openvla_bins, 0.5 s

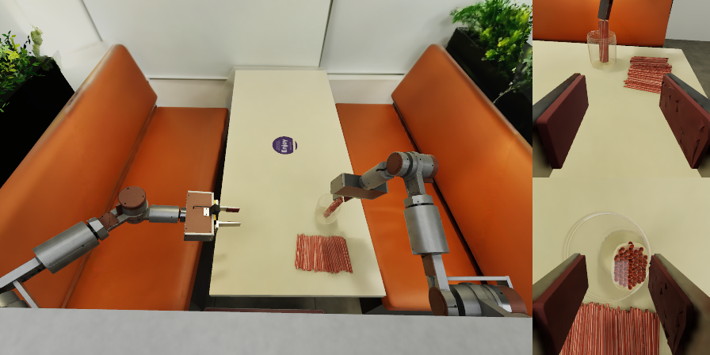R 269 72 915, -22 36 91, 97 14 18, 36. L -99 128 827, 94 9 32, 13 79 -60, 45. Base. Camera 921, 1 -60 -80

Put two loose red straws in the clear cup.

130 194 94 99 148 114 113 128 128 128 128 128 128 136 128 128 128
